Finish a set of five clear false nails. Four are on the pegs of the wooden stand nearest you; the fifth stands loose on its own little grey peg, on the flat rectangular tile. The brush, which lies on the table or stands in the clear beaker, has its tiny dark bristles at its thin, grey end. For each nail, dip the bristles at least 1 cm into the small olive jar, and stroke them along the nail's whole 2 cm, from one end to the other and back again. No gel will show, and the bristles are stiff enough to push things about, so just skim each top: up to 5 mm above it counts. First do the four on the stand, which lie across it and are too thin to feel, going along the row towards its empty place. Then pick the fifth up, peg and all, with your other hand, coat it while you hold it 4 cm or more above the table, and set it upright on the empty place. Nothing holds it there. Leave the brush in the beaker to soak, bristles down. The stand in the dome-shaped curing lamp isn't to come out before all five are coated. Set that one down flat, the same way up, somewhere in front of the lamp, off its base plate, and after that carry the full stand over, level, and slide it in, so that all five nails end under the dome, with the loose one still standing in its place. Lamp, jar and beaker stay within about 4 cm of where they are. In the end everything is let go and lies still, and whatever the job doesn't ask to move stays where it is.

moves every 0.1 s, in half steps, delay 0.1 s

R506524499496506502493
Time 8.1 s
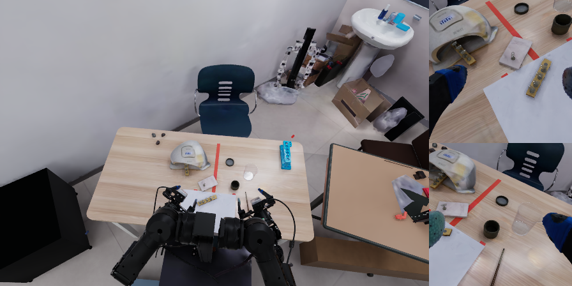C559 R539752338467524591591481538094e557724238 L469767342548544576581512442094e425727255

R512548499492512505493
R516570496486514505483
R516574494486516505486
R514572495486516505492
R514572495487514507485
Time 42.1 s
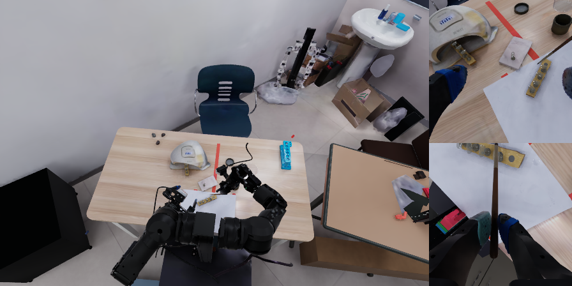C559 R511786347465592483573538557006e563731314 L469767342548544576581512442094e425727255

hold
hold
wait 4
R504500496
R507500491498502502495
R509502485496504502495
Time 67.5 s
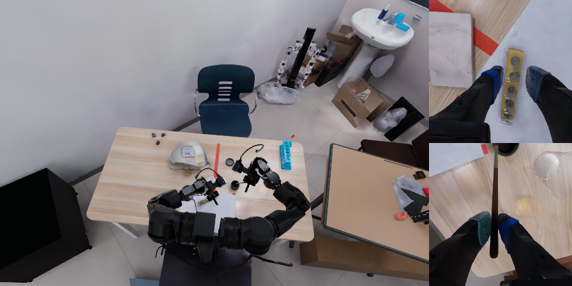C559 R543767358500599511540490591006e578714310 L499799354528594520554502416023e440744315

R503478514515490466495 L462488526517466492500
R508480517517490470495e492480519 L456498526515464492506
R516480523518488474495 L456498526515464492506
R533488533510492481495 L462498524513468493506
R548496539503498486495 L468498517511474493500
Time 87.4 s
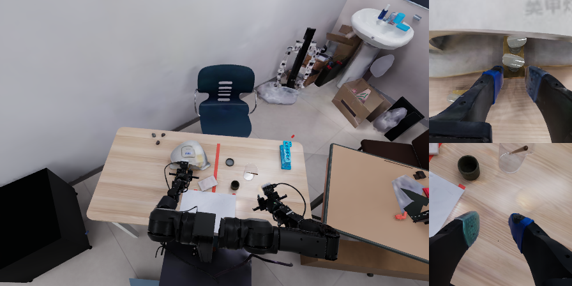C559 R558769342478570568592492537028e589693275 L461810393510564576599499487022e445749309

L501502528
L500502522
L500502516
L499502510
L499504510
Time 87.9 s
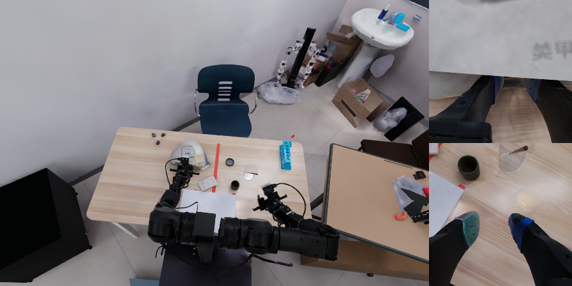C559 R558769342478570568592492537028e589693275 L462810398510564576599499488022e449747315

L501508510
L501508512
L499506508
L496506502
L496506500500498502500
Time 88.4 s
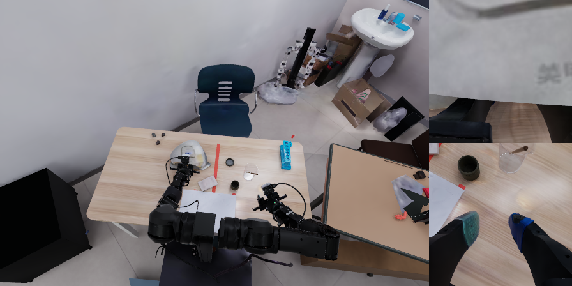C559 R558769342478570568592492537028e589693275 L462811400510564576599499488022e452745318

L500504498500498502514
L500502500500500500511
L498502498500500500506
hold
hold
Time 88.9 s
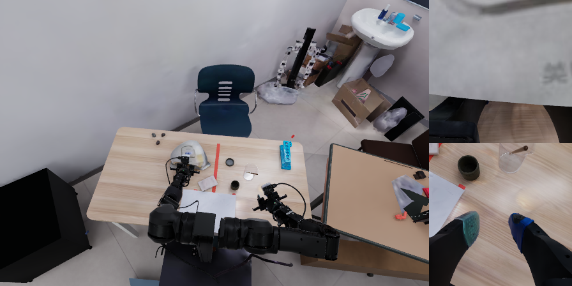C559 R558769342478570568592492537028e589693275 L462812400510564576599499488032e451746317

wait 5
L490496479498498500500
L482490460498496500500
L480476444
L488464437
L495436432
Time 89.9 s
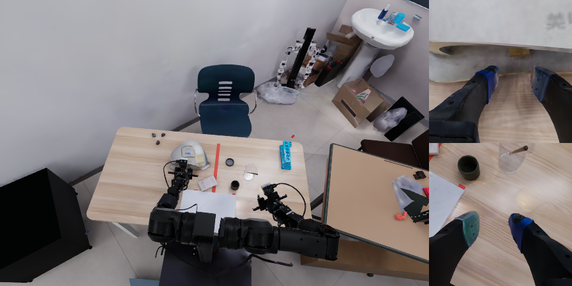C559 R558769342478570568592492537028e589693275 L459808391508565576599500490032e442748306

L491420429
L481412428502502498512
L475416426502504498512
L467422427502504500517
L465426429502502500512
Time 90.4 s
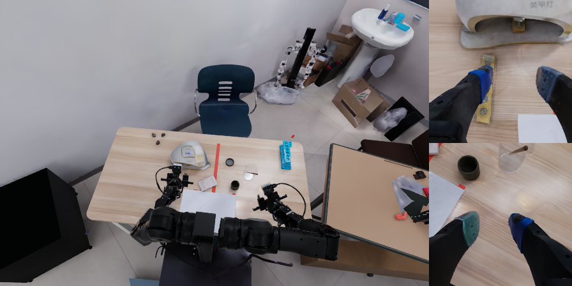C559 R558769342478570568592492537028e589693275 L453788372509564576599499489048e427744287

L472442444500502500511
L480458458500502502506
L490480479
L497496490
hold
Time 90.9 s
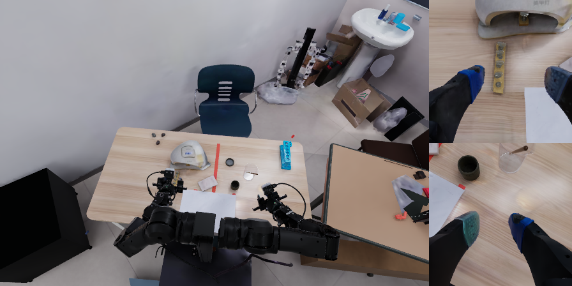C559 R558769342478570568592492537028e589693275 L449779364509564577599499488059e419737278

hold
hold
hold
hold
hold
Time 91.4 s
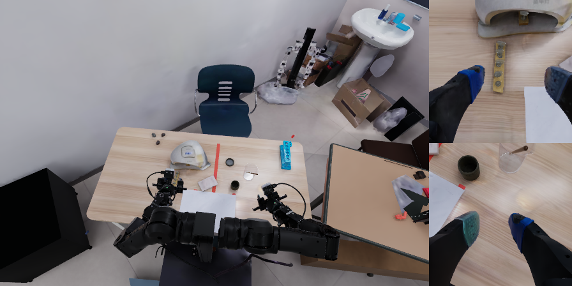C559 R558769342478570568592492537028e589693275 L449779364509564576599499489059e419736278

hold
hold
hold
hold
hold
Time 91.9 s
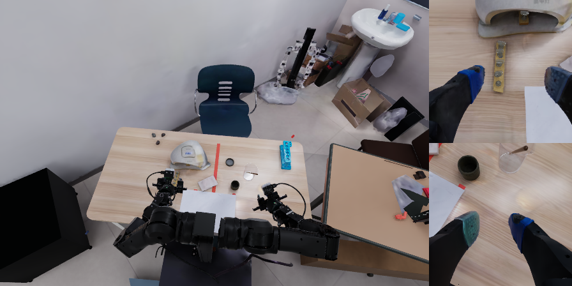C559 R558769342478570568592492537028e589693275 L449779364509564576599499489059e419736278

hold
hold
hold
hold
hold
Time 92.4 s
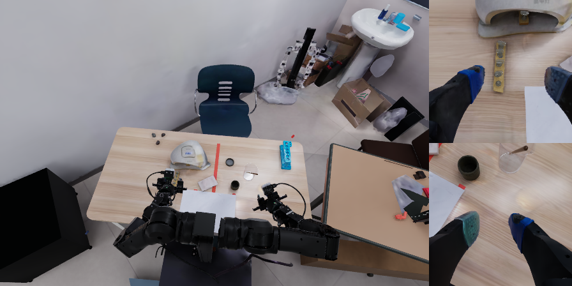C559 R558769342478570568592492537028e589693275 L449779364509564576599499489059e419736278

done
